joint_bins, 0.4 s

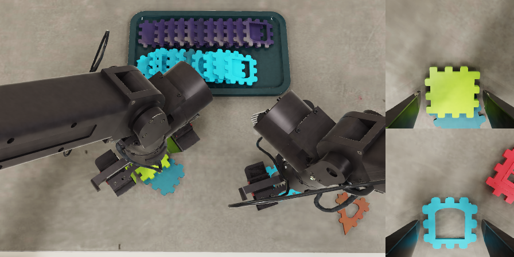R joints 47 84 41 -35 5 26, 187 -128 13, 16 7 -98, 33 -94 -1, 63. L joints -49 102 61 -45 -5 -85, 214 74 15, 8 2 -100, 59 -81 3, 63. Camera -9 12 701, 37 0 -93, 0 -100 0

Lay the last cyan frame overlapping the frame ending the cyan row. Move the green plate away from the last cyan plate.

129 128 130 126 130 129 121 128 128 128 128 128 128 175
